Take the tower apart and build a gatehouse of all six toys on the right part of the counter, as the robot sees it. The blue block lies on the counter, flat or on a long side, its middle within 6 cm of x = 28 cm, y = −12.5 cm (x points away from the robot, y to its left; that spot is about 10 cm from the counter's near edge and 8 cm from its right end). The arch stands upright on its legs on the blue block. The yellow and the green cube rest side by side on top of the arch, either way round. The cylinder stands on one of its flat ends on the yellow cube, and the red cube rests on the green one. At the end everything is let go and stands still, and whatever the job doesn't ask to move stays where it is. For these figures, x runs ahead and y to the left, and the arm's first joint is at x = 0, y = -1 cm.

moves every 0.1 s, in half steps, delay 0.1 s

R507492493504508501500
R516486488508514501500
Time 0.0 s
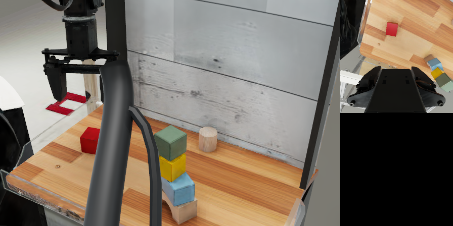C533 R469577377499598481401501511056

R533488478510524501500
R547492468510532501500
R554494461508538499500
R556494462510540499500
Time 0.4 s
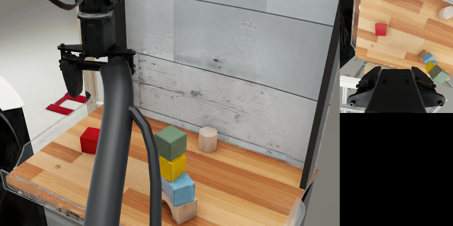C533 R476574374498599488403501526056

R558494462510540499500
R558496460508540499500
R556498462508540499500
R551502465506538499500
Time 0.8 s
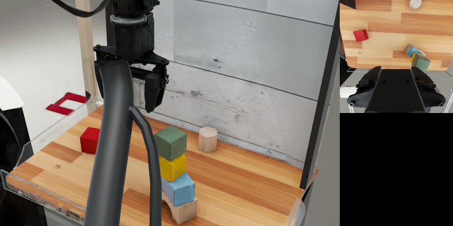C533 R487572367499600496413501550056

R532504474504526501500
R525504477504520501500
R527504482504520501500
R523504483504518501500
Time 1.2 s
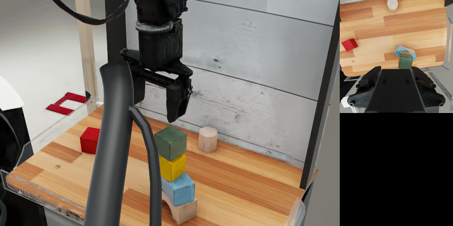C533 R494572363501600499423501564056

R516512484502514502500
R512516488499510504500
R510516489499510504500
R505514493499506504500
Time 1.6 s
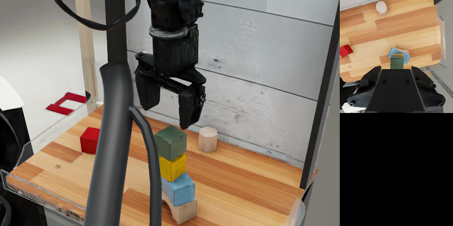C533 R498572361502600501428501569056

R501516496
R496520497
R497524495497502506500
R497522495495502505500
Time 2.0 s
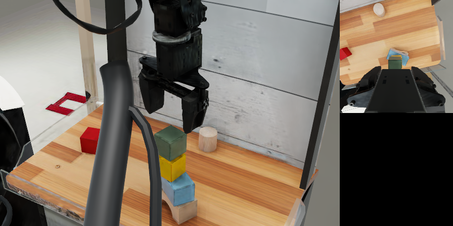C533 R499574361503600502429500571056

R497516495497502506500
R497512495
R496510497
R496510497
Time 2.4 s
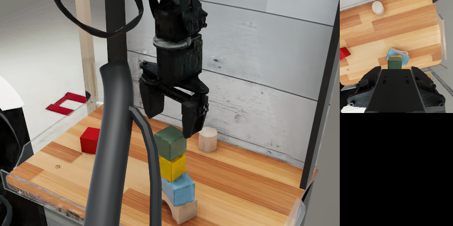C533 R499575360502600501430501571056

R496510497
R498506498
hold
hold
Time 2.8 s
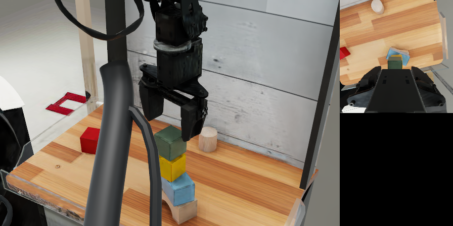C533 R499576360501600501430500572056

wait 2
R496510501498498500500
R492520503498496500500
R493516503
R496512499
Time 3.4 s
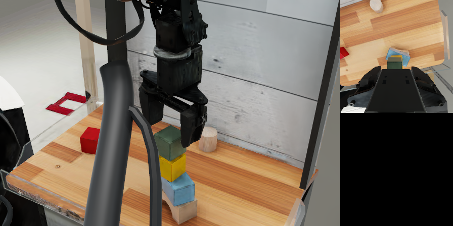C533 R498578360500600500430500572056

R498512500
R498516500
R498512500
R498512502
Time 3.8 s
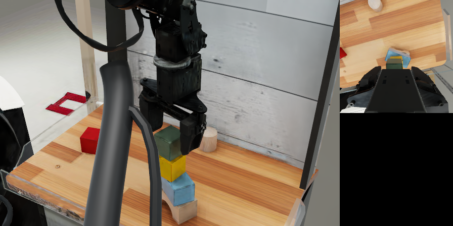C533 R498581360500600500430500572056

R498512502
R498512502
R498506502
hold
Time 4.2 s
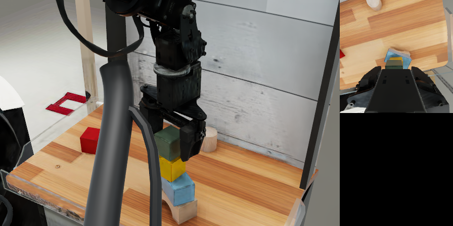C533 R498583360500600500430500572056

hold
hold
R500500502500498500463
R500500500500498500463
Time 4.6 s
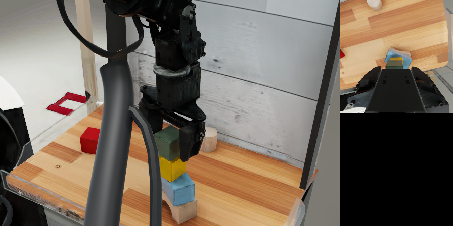C533 R498583360500600500430500572050

R500500500500500500475
R500500500500500500491
R500498500500500500491
R500500500500500500491
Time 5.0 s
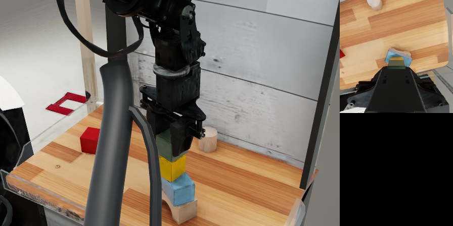C533 R498583360500600500430500572028

R505474505505500497490
R509450509507502495490
R510444514507506495490
R514444516505508495490
R526470532503520496490
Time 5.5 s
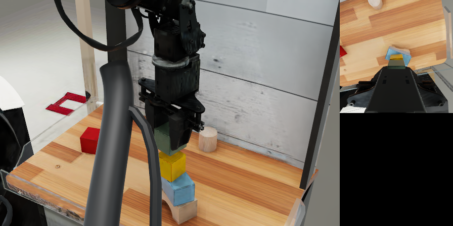C533 R498579360499600499431500573028

R536496546500528500490
R541510554500532498490
R542522557500534498490
R536534547500534498490
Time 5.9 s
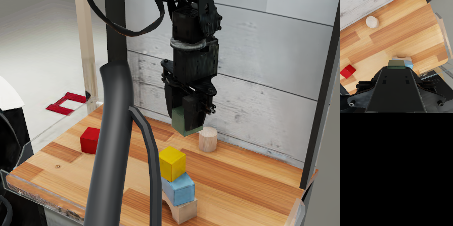C533 R504579367500600500448500585028

R529546536500534500490
R517560523498534500490
R510564514498534500490
R507536509500520500490
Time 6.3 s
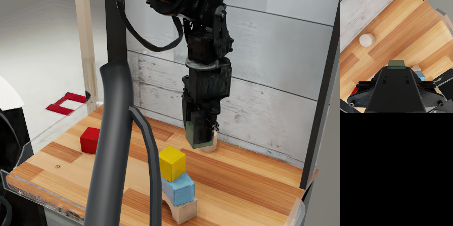C533 R508589373500600499471501596028

R503534505500518500490
R503538505500524498490
R502534502500520500490
R498530500500514502490
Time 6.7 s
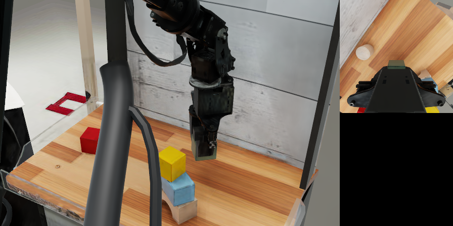C533 R510596374501600500485500599028

R498528500500512500490
R498526498498510500490
R498522498
R500516500
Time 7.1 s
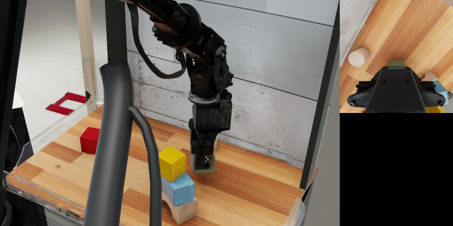C533 R510601374501600500493500600028

R500516500
R500510498
R498510498
R500512500
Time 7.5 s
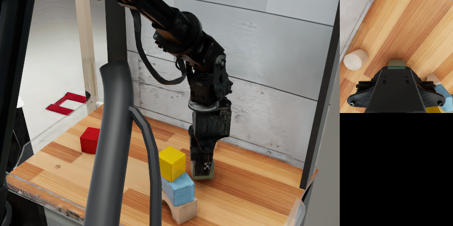C533 R510604374501600499493501600028

R500510500
R498506500
hold
hold
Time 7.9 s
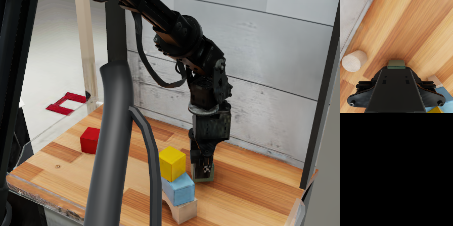C533 R510605374501600500493500600028

hold
R500502498500500500529
R500502498500500500529
R500500500500500500521
hold
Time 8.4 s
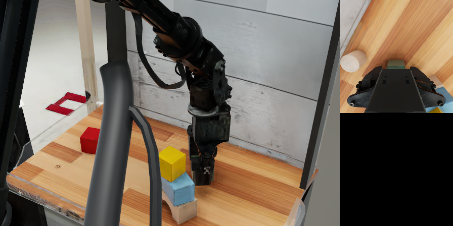C533 R509606374501600499493501600054

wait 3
R513466508507502497500
R526434514511506492500
R521428511509508493500
R511424506507508497500
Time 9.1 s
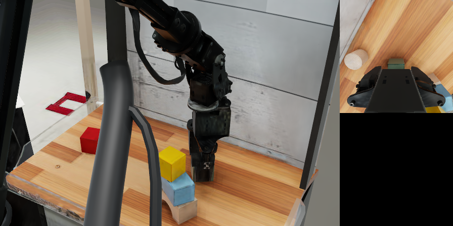C533 R509602374501600500494500600055

R509426507505520497500
R511426508505532497500
R508430501504534499500
R503434494502534498500
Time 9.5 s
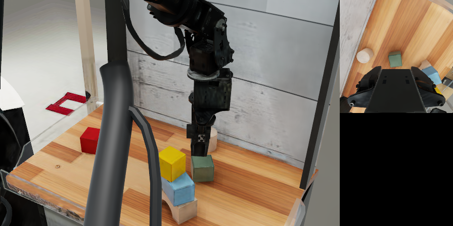C533 R509591374501600500510500599055

R498438488502536498500
R496438485503536496500
R491452477505536497500
R484466467505536497500
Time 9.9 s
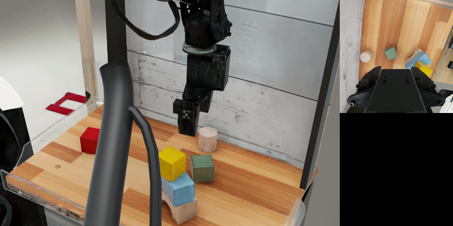C533 R507581372501600501535499594055

R476484456502536498500
R470498453498532500500
R484498469498520500500
R489500476500516498500
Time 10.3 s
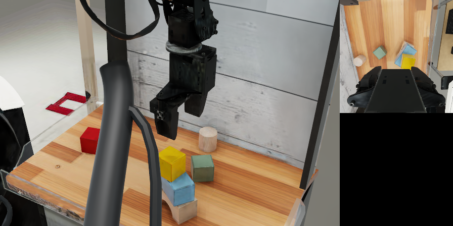C533 R502579364500600500556500583055

R488506474500518500500
R489504476500514500500
R494504483500512498500
R496508487500512498500
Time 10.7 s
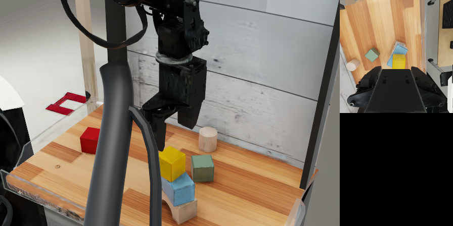C533 R499580360500600499564501577055

R497506490500508498500
R501508494
R503510494500502500500
R503512494
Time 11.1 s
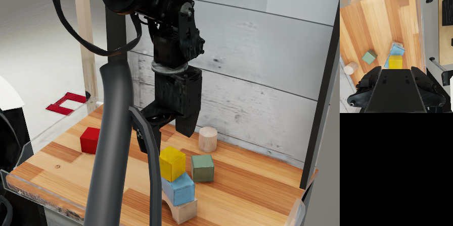C533 R498582359500600500567500574055

R503512496498502502500
R503510496
R505504497
R505502497
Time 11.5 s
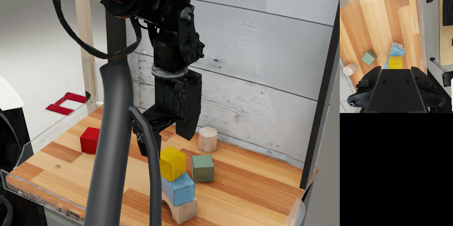C533 R499583359500600500567500574055

R503500496
hold
hold
R503500496
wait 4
R500512502498496500500
R497520504498494498500
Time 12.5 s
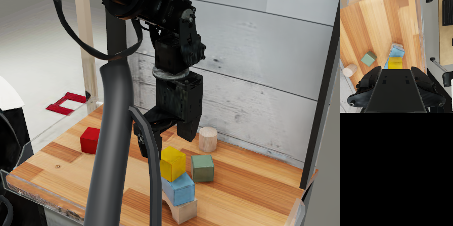C533 R499584359500600500568500574055

R495518503
R496514501
R500514500
R500518500
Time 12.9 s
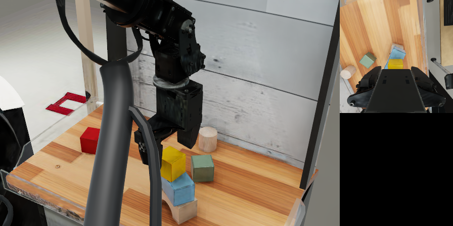C533 R499587359501600500568500573055

R500512502
R498512500
R500514500
R498514500
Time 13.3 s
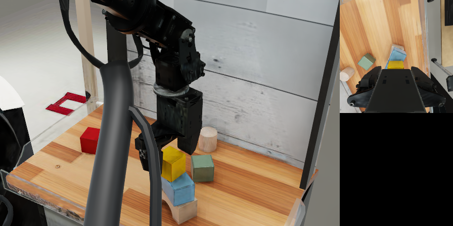C533 R499589359501600500568500573055

R498508500
hold
hold
hold
R500500502498498500462
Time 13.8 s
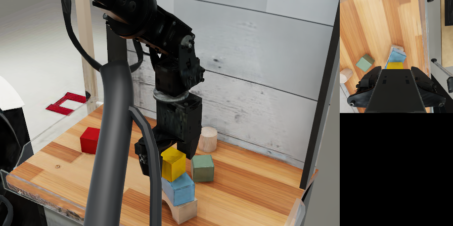C533 R499590359501600499568500573055

R500500502498498500462
R500500500500498500475
R502500500500500500491
R502500500500500500491
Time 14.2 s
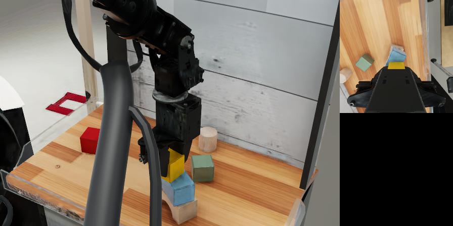C533 R499591359500600499568500574028

R502500500500500500491
R510470503505502495490
R521442505511506492490
R518430503509504493490
R509424505507502495490
R509410507505502495490
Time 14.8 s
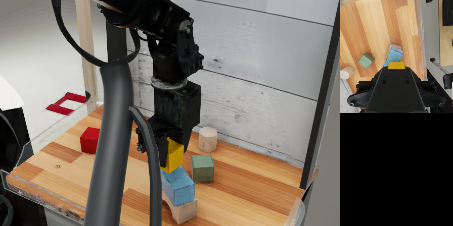C533 R498584358500600500568500573028

R507396505505502495490
R504398499507506495490
R501406492507510495490
R502452472502512498490
